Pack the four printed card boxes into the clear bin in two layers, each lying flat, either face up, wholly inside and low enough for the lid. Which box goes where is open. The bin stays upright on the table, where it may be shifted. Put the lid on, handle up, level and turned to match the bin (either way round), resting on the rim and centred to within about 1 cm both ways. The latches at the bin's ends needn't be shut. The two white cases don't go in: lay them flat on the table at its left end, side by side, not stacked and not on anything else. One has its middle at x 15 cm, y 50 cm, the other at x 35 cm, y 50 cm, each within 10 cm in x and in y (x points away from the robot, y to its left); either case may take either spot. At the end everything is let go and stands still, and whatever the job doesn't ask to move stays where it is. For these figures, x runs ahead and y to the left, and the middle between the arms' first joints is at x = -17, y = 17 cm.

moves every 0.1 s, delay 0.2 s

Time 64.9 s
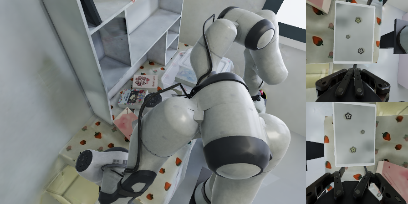C553 R503735351497600492413501549070e587601408 L477735302530595499586473456000e540584299

R482518474495501505500 L504524509
R482510478495501506500 L502515511
R484506481495501506500 L502510512
R485505483496501505500 L503509512
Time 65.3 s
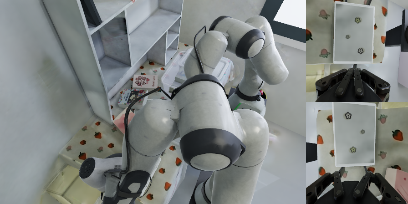C553 R503746348499600491413503549070e582608406 L477745299531595497585471456000e531588303

R487507484496501505500 L504510511
R488510486496500505500 L504511510
R489508485496499505500 L503510510
R490506485496498505500 L503509511
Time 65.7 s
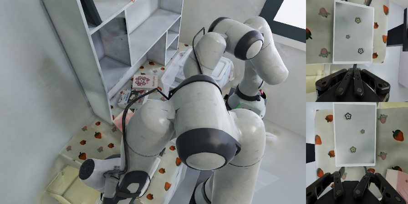C553 R502747348498600491413503549070e581609405 L476746299531595498585472456000e530589304

R493506490497498504500 L500507506
R496507495497498504500 L497506501
R499507501497499504500 L494505496
R503506507497499504500 L492505491
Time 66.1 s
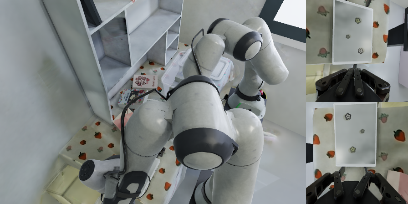C553 R502749348497599490413502548070e580610405 L476747298531595498585471456000e529590304

R504505508497499503500 L493505492
R504504508498499502500 L495505494
R503501506 L498505498
R502500505 L499505500
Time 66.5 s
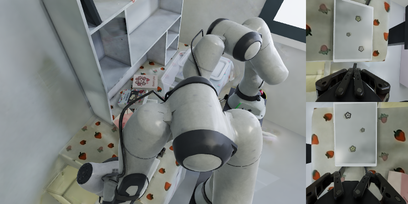C553 R502750348495599489413501549070e580610405 L474747296530595499585472456000e528590303

R501499504 L500505501
R501499504 L499504501
R502499504 L499503500
R503499503 L499502500
